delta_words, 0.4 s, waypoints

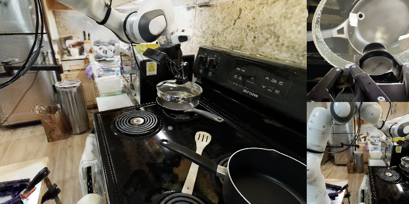R 122 238 713, 34 92 20, -46 -2 89, 52. Camera 477, 0 44 90, 100 0 0

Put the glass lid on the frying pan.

R right 8 down 10 away 40 ccw 3 tipright 2 close 41
